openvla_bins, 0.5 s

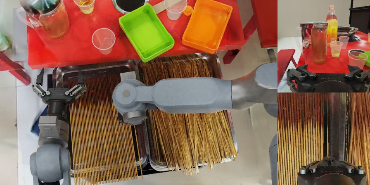R -15 96 1267, 1 29 96, 99 -14 3, 2. L -223 -72 1132, -1 -84 54, 100 0 2, 103. Camera 1287, 0 -28 -96

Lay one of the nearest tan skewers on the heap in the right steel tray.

139 125 67 137 127 129 0 128 128 128 128 128 128 255
